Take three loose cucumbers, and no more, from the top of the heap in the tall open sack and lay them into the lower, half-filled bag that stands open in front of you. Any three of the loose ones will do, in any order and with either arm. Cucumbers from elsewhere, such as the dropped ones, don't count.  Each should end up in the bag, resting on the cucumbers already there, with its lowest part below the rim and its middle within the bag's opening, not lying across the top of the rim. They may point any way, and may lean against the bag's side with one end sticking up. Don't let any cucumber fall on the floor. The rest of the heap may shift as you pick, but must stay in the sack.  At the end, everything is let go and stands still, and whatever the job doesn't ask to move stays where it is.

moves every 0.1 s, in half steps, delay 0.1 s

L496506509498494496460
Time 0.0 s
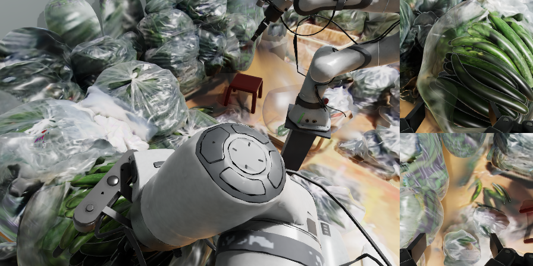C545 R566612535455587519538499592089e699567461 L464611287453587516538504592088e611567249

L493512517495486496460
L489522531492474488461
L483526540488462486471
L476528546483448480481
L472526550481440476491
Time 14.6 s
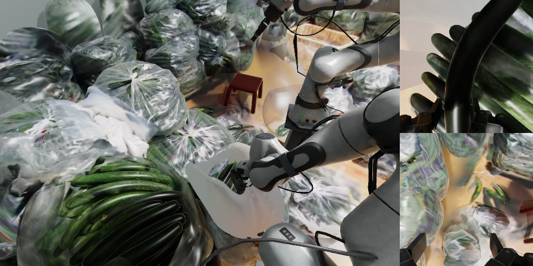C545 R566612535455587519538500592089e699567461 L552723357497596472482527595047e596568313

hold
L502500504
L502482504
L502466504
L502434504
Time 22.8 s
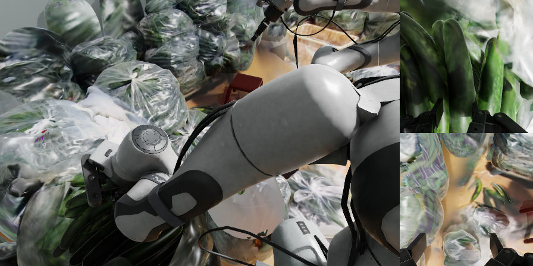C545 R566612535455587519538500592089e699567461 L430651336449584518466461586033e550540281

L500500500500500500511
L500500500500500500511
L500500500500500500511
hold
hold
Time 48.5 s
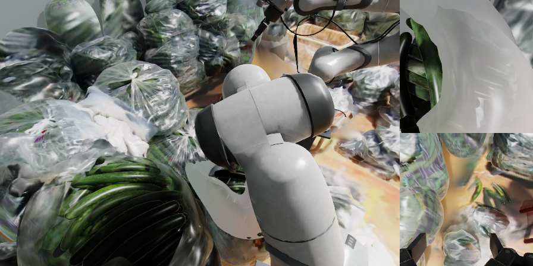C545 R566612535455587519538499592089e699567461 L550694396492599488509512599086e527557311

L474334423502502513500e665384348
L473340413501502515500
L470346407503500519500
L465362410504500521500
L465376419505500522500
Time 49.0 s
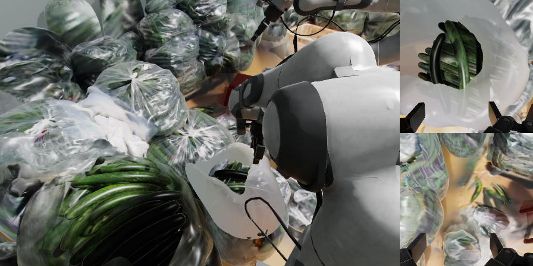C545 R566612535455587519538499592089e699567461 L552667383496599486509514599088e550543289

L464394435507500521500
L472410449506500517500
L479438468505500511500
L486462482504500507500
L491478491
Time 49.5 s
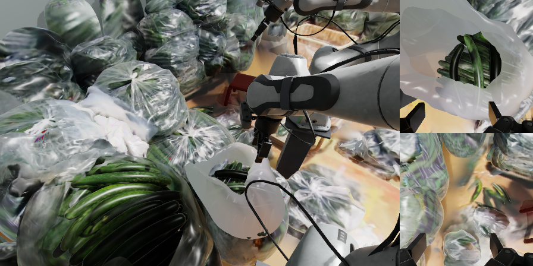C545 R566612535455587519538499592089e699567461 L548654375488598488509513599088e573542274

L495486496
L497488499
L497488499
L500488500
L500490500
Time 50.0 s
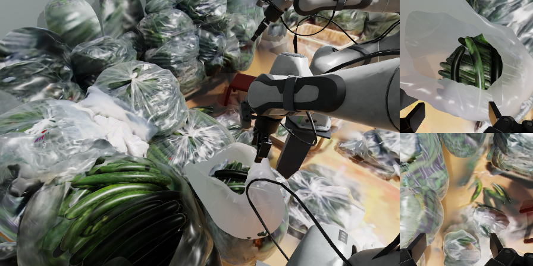C545 R566612535455587519538499592089e699567461 L547653374487598488508513599088e575542272

L500492500
L500496500
hold
hold
hold
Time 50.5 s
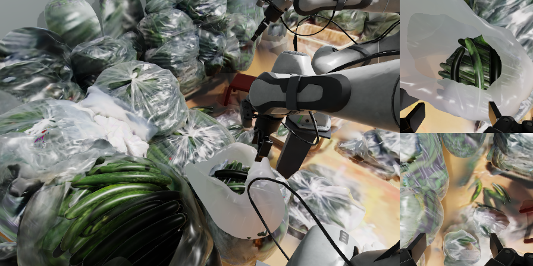C545 R566612535455587519538499592089e699567461 L547652374486598489508512599088e576542271

hold
hold
hold
hold
hold
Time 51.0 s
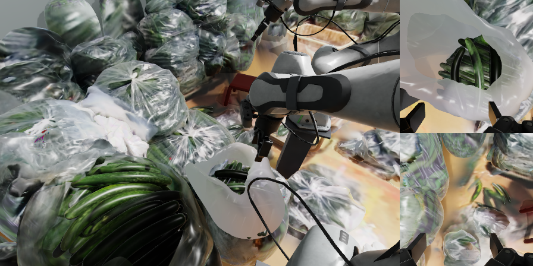C545 R566612535455587519538499592089e699567461 L547652374486598489508513599088e576542271

hold
hold
hold
hold
hold
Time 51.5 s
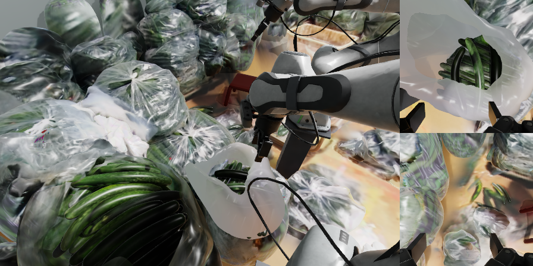C545 R566612535455587519538499592089e699567461 L547652374486598489508513599088e576542271

done
